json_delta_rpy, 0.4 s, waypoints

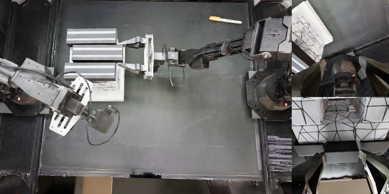R 85 101 196, -2 99 17, -100 -2 0, 61. L -109 214 256, 9 13 -99, -91 42 -2, 61. Camera -230 6 941, 23 1 -97, 2 -100 -1

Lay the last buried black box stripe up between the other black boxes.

{"right": {"position": {"x": 5.7, "y": -26.8, "z": 12.1}, "rotation": {"roll": 1.0, "pitch": 0.2, "yaw": -0.7}, "grip": 1.00}, "left": {"grip": 1.00}}
